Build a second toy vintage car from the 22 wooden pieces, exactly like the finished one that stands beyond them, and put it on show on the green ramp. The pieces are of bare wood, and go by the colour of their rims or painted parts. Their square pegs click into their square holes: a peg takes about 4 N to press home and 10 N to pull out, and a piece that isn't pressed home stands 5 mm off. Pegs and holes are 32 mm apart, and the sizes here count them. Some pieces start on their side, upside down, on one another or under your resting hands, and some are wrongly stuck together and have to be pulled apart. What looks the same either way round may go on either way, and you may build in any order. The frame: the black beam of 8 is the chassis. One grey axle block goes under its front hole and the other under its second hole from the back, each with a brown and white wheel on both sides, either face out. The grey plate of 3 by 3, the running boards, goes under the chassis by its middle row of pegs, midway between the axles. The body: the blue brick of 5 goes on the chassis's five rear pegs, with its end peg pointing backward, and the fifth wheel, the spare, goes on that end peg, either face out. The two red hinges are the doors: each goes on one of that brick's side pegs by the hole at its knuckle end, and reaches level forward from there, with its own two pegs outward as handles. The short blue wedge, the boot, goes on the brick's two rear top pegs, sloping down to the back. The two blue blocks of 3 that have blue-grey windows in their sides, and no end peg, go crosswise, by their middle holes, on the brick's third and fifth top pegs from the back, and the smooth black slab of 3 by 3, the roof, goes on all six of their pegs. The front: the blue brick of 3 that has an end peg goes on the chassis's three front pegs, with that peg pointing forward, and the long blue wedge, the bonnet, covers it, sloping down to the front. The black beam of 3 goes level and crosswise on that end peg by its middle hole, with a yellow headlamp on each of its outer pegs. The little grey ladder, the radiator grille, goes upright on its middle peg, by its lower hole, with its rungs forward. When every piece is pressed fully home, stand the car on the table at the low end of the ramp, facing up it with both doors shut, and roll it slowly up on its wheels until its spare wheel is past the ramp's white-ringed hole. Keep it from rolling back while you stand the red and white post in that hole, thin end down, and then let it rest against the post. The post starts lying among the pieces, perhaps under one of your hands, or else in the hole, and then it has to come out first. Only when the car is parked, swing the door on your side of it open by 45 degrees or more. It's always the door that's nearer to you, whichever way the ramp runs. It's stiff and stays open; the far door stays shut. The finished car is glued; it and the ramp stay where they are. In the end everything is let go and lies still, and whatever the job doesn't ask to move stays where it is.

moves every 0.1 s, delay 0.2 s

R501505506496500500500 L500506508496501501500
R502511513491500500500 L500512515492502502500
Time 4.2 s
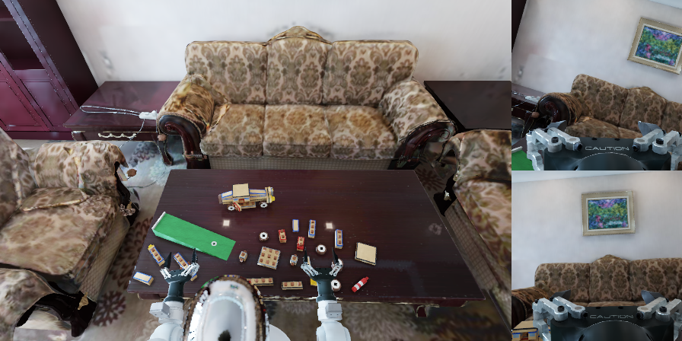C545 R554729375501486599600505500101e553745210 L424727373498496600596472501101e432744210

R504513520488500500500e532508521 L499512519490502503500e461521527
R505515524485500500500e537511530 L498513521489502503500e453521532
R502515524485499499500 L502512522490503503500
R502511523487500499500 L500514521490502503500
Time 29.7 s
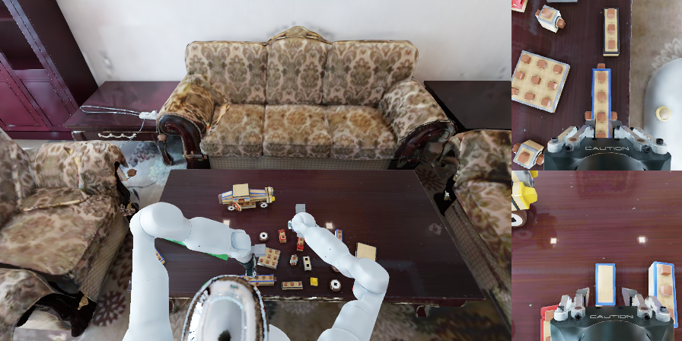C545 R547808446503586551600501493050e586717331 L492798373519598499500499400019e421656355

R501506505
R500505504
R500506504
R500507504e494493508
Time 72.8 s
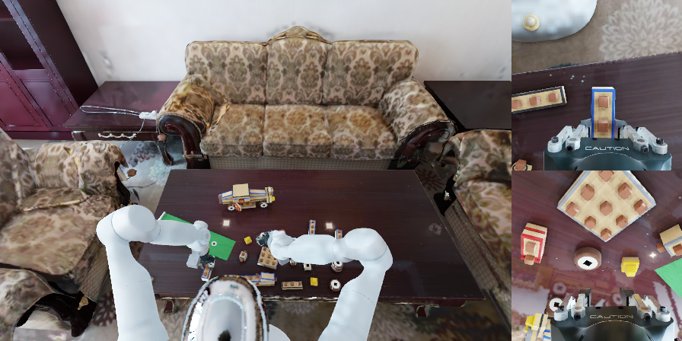C545 R498794425469572562410500456043e582684343 L435803384500600500401500512031e403652349

L516498498500466500490
L515499495499468500490
L515499497500469500490e491509500
L512499497501475500490e490509499
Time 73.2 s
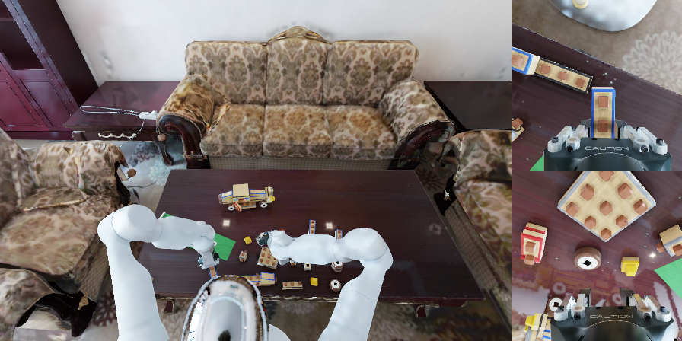C545 R498794425469572562410500455043e582684343 L441802383499600499408499460031e404652349

L510499497500480499490
L511499497500477499490
L513499498500472500490
L515499496500468500490
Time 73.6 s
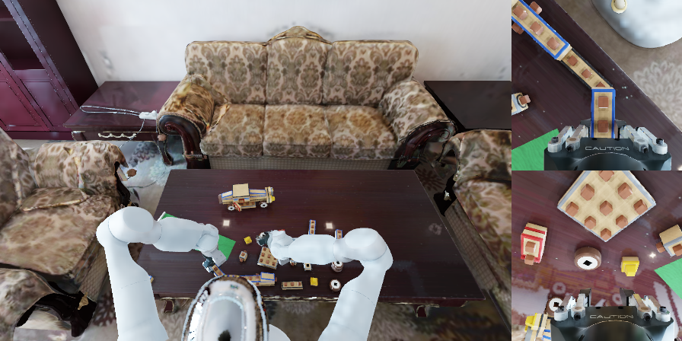C545 R498794425469572562411500455043e582684343 L445801382500600499430499428031e401655349

L516499497500466500490
L514499497500468500490
L514499498500471500490
L511504499500479500490
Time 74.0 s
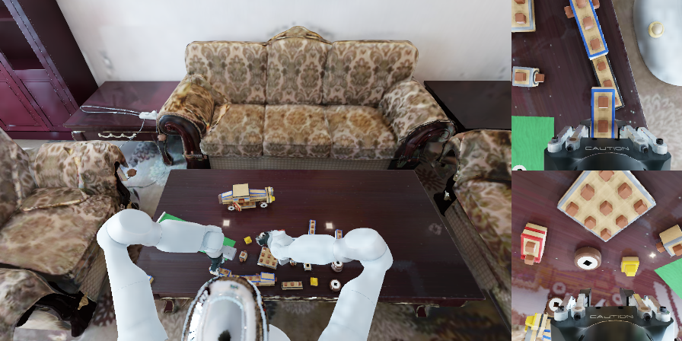C545 R498794425469572562411500455043e582684343 L451801380499600499472498404031e398660350

L508509499501487499490
L503512501501493500490e513498506
L500513501e521492508
L497507504
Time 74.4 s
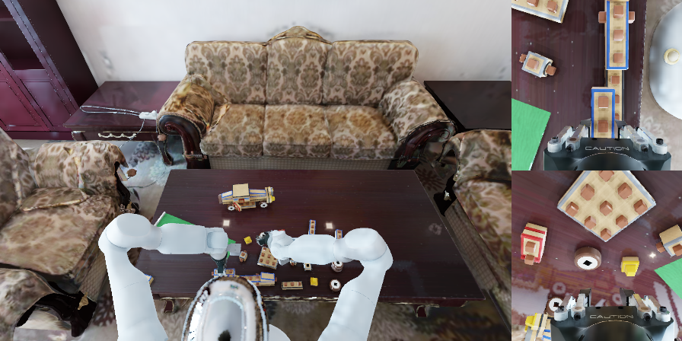C545 R498794425469572562411500455043e582684343 L455804378500600498500498400031e397666350

L497502503
L499500503
L500500502
hold
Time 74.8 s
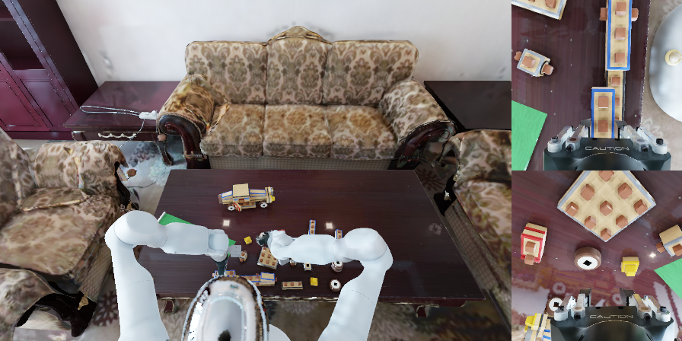C545 R498794425469572562411500455043e582684343 L455807379500600498501498400031e401664352

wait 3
L504499496
L508498493
L508498493e514488502
L508499494e518484503
L504499495501501500490
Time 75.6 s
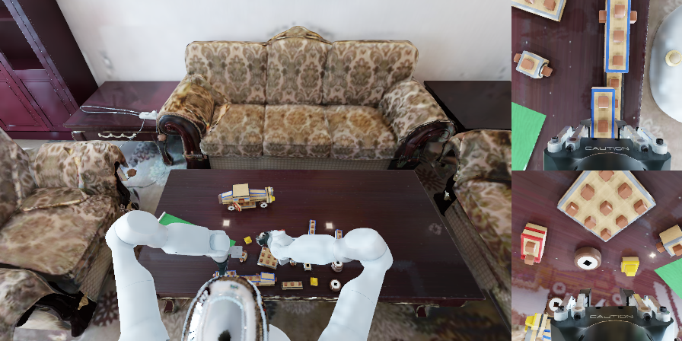C545 R498794425469572562411500455043e582684343 L456806377500600499501499400031e402664352

L504500493
L505499493e517487501
L504499496e522483502
L502500497
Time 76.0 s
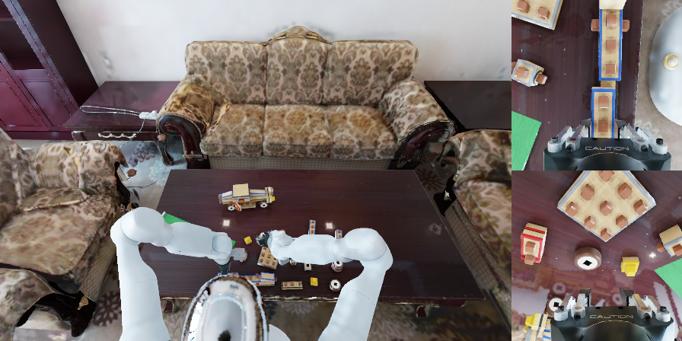C545 R498794425469572562411500455043e582684343 L459806375500600499501499400031e407660353

L502502495
L503501495e512493501
L502500497e512493500
hold
